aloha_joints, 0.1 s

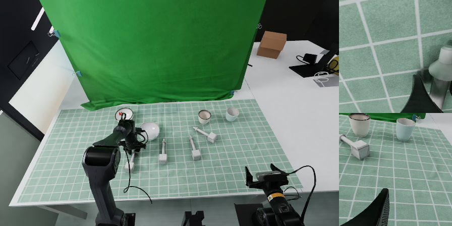R joints 3 2 0 -15 25 5, 175 -312 137, 93 -5 -37, 1 -99 17, 100. L joints -5 112 -71 0 59 4, 332 270 18, -13 3 -99, -17 -99 0, 35. Camera -84 70 855, 64 0 -77, -3 -100 -2
[-0.089, 1.948, -1.234, 0.005, 1.029, 0.070, 0.35, 0.056, 0.043, 0.001, -0.265, 0.433, 0.087, 1.00]

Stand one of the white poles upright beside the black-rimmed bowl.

[-0.093, 1.943, -1.226, 0.005, 1.028, 0.075, 0.29, 0.056, 0.043, 0.001, -0.265, 0.433, 0.087, 1.00]
